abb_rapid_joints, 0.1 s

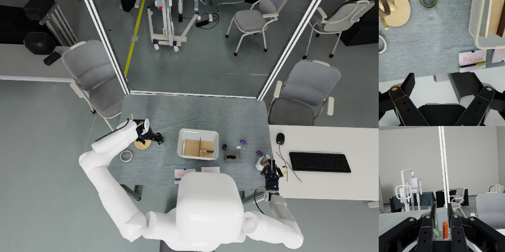R joints 8 -43 26 -68 32 -4 -56, 355 -498 163, 97 -10 23, -8 -99 -9, 22. L joints -88 44 -91 -89 24 37 -76, 419 224 275, -6 -15 -99, -8 -98 16, 88. Camera -19 35 1291, 48 -2 -88, 0 -100 2
T_ROB_R: MoveAbsJ [7.9,-43.5,25.6,-67.6,31.9,-4.0,-56.0], vmax, fine, tool0;
T_ROB_R: g_MoveTo 22.0;
T_ROB_L: MoveAbsJ [-88.1,43.9,-91.1,-89.3,24.0,36.7,-76.2], vmax, fine, tool0;
T_ROB_L: g_MoveTo 88.4;

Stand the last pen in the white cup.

T_ROB_R: MoveAbsJ [11.5,-43.5,21.3,-71.2,33.1,-3.6,-53.9], vmax, fine, tool0;
T_ROB_R: g_MoveTo 23.5;
T_ROB_L: g_MoveTo 88.6;
